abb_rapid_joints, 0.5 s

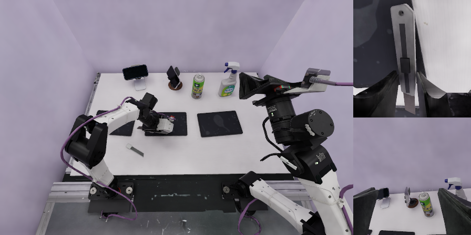R joints 31 42 70 -11 22 12, 238 -227 504, 96 13 27, 21 -93 -30, 87. L joints -28 101 67 -43 18 73, 301 127 55, 4 -37 -93, -97 20 -12, 24. Camera -112 9 857, 52 -1 -86, -1 -100 0
T_ROB_R: MoveAbsJ [31.0,42.3,69.8,-11.2,22.5,11.6], vmax, fine, tool0;
T_ROB_R: g_MoveTo 86.6;
T_ROB_L: MoveAbsJ [-27.6,101.2,66.6,-43.0,17.9,73.4], vmax, fine, tool0;
T_ROB_L: g_MoveTo 24.3;

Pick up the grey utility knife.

T_ROB_L: MoveAbsJ [-49.6,93.7,52.9,-30.3,11.6,54.7], vmax, fine, tool0;
T_ROB_L: g_MoveTo 0.0;
